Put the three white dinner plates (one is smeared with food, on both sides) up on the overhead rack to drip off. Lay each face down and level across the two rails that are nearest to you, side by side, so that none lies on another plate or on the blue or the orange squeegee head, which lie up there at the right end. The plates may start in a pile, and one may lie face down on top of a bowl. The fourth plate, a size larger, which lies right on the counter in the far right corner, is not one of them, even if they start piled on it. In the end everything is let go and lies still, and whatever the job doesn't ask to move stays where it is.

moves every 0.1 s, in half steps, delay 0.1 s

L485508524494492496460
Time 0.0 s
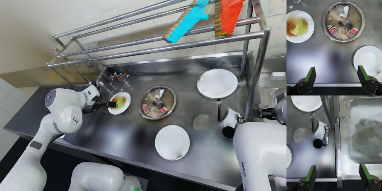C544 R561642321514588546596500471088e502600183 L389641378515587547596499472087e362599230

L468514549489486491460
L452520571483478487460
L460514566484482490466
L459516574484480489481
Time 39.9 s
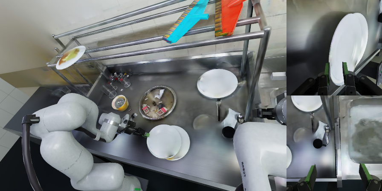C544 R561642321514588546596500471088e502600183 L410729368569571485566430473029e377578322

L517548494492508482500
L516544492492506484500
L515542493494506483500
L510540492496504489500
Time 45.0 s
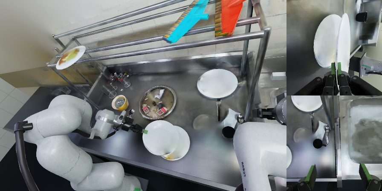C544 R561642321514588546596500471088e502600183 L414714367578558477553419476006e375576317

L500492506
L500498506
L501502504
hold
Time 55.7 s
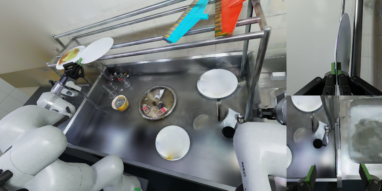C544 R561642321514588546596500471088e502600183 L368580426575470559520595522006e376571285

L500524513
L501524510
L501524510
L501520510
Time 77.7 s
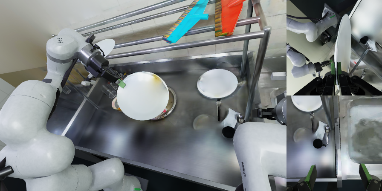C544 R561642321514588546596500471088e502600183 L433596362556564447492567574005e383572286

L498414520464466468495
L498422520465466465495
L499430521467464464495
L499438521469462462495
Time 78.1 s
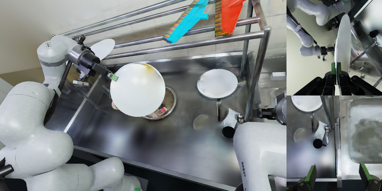C544 R561642321514588546596500471088e502600183 L430586364571548448489581558005e381571287

L499440521469460462495
L500444519472456461495
L500448519475454462495
L504454524479450463495
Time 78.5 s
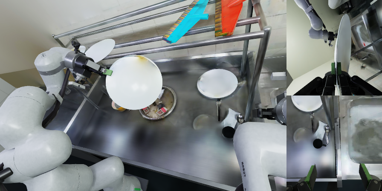C544 R561642321514588546596500471088e502600183 L427580367584528454492591542005e381572285

L505458528481446462495
L507462534483444461495
L506466536483444461495
L504470539484442463495
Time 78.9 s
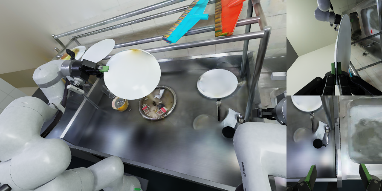C544 R561642321514588546596500471088e502600183 L426576371595512471498595531005e383573277

L501472542486442463495
L500476546488440462495
L497478547488440464495
L496484552490440463495
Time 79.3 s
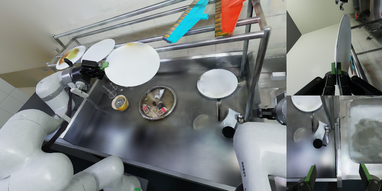C544 R561642321514588546596500471088e502600183 L425575377600496495505597524005e387575266

L497488554491440465495
L500494559491440467495
L500496557493444471495
L498494545494454477495
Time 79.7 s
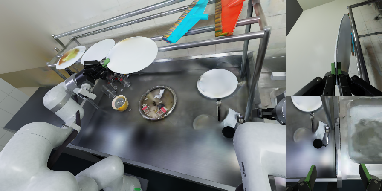C544 R561642321514588546596500471088e502600183 L425575384597485517512597521005e391579257

L495492537496462480495e508534442
L492490532496468482495e495526453
L493486530496472482495
L497484524499476484495
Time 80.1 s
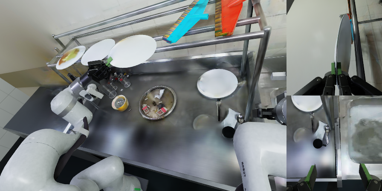C544 R561642321514588546596500471088e502600183 L426578391592480535514597521005e394583251

L499484521499478484495
L498484520501480485495e478512471
L498484520502480487495e474512471
L499484515502482487495
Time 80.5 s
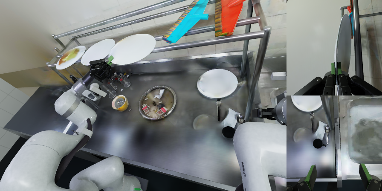C544 R561642321514588546596500471088e502600183 L426579395588477543516597519005e393584249

L497480509504484488495
L493480504505486490495
L490478501505488490495
L489478499505490490495
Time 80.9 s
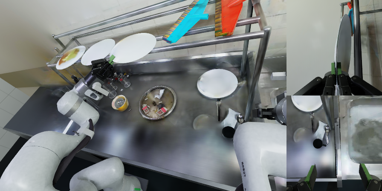C544 R561642321514588546596500471088e502600183 L427579396586476545517597519005e392584248

L491478499506490492495
L491478499506490492495
L492480496506492492495
L496486495504494494495
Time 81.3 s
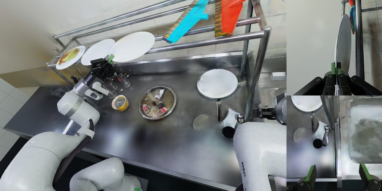C544 R561642321514588546596500471088e502600183 L426578397585475547518596520005e391584248

L496492495
L497498497
hold
hold
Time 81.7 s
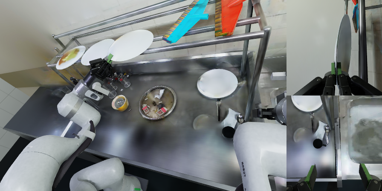C544 R561642321514588546596500471088e502600183 L426576396583472549519596522005e391586245

L499500504
L501500504
L501500504
L501500504
L501500504
L501500504
L501500504
L508506531497494497495
L512510551496490495495
L516514562496488495495
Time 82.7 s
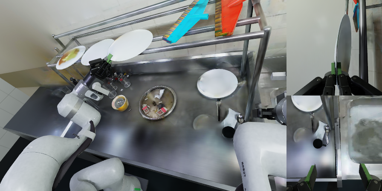C544 R561642321514588546596500471088e502600183 L426576396582471549520595523005e391586245

L518524561497490497495e478470543
L514526556497492497495e473470545
L512526551497494497495
L509516539
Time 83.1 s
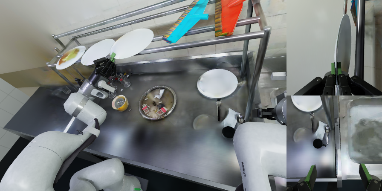C544 R561642321514588546596500471088e502600183 L427580403577469555521595523005e390584248

L505514528
L502512520
L501512516
L502512514
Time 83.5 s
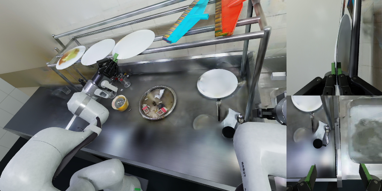C544 R561642321514588546596500471088e502600183 L428583406576469557522595522005e388582251

L504516511
L505520509e483490514
L504518507e483492512
L504512505
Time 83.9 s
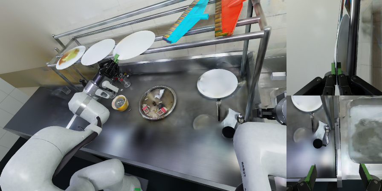C544 R561642321514588546596500471088e502600183 L428585407576470557521595522005e388581252

L502506506
L502506506
L500504506
L500504506
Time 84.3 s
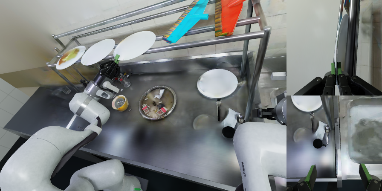C544 R561642321514588546596500471088e502600183 L428585406576469557522595522005e386581252

L500504506
L502504506
L502504506
L501504504
L501502504
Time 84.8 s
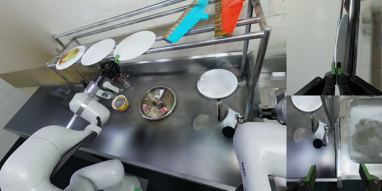C544 R561642321514588546596500471088e502600183 L428586407576469557522595522005e386581253

hold
hold
hold
hold
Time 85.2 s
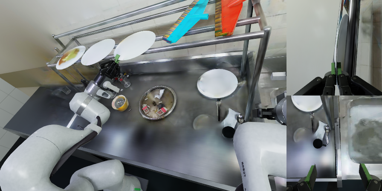C544 R561642321514588546596500471088e502600183 L428586407576469557522595522005e386580253

hold
hold
L501502497501500502521
L501502496501500502521
L491506490501500502521
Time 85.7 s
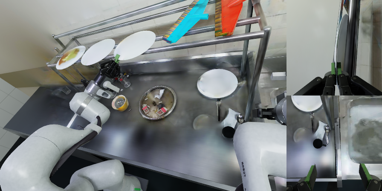C544 R561642321514588546596500471088e502600183 L428586407576469557522595523010e386580254

L482510485498500501510
L463520470
L450528457
L455530454
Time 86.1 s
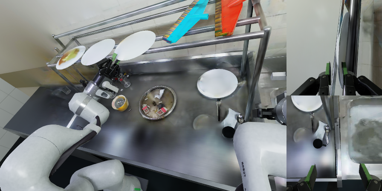C544 R561642321514588546596500471088e502600183 L426585407576468557523595523026e385580253

L457528447
L463526445e497530446
L465524444e496532444
L470522447
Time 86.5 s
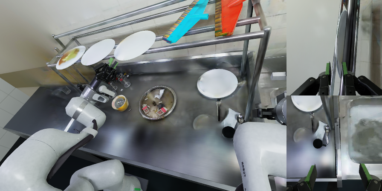C544 R561642321514588546596500471088e502600183 L420588405576468557523595523026e384581252

L479518450
L487518454
L489518455
L488518458
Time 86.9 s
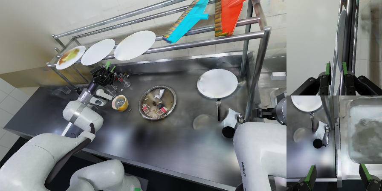C544 R561642321514588546596500471088e502600183 L415590402575468557522595524026e383582249

L488516458
L488516458e493526458
L491514461e493524460
L496512463
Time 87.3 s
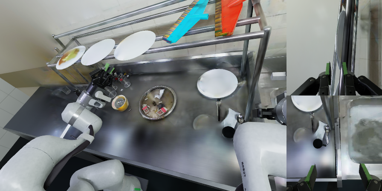C544 R561642321514588546596500471088e502600183 L413591401575468557522595524026e383583248

L504510467
L506510468
L507510470
L503506472
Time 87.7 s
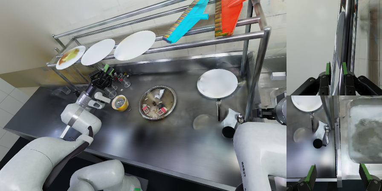C544 R561642321514588546596500471088e502600183 L413591400576468557522595524026e382584247

L501502479
L500498487
L499498496
hold
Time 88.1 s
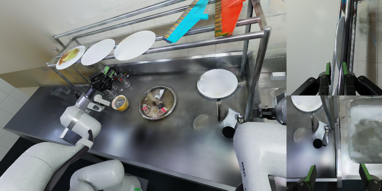C544 R561642321514588546596500471088e502600183 L413592396577469556522595522026e382586243

L500500506
L501502508
L501502508
L501500508
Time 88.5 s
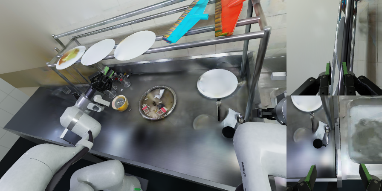C544 R561642321514588546596500471088e502600183 L413592395576469557522595522026e382587242

L501500508
L501500508
L501500508
L501500508
L500500506
L500500506
L500500506
L500500506
L500502506
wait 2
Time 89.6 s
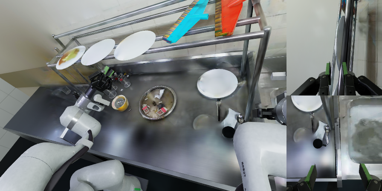C544 R561642321514588546596500471088e502600183 L413592396576470557522595522026e382586243

hold
hold
L501498496
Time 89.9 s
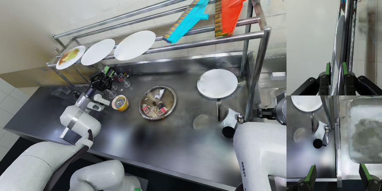C544 R561642321514588546596500471088e502600183 L413592397576470557522595521026e382586243

done
